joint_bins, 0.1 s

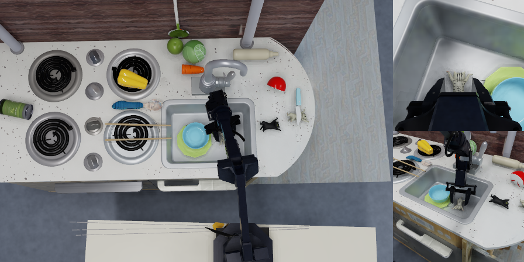R joints 9 47 -4 -6 77 173, 325 39 -38, -47 -16 -87, -31 95 0, 39. Camera 75 113 1321, 19 0 -98, -1 -100 -1

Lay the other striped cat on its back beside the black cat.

128 129 128 128 126 129 175
